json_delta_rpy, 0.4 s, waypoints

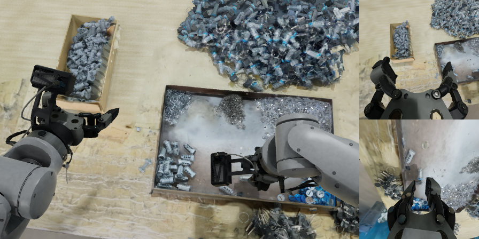R 389 -131 60, -1 15 -99, 99 10 0, 26. L 460 240 224, 82 -13 -55, -14 -99 3, 121. Camera 194 18 890, 35 4 -94, 12 -99 0

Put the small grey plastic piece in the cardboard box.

{"right": {"position": {"x": -0.5, "y": -2.5, "z": 9.7}, "rotation": {"roll": -0.2, "pitch": 0.2, "yaw": 0.1}, "grip": 0.23}, "left": {"position": {"x": 0.9, "y": -4.0, "z": -7.2}, "rotation": {"roll": 1.8, "pitch": 2.3, "yaw": -2.8}, "grip": 0.67}}
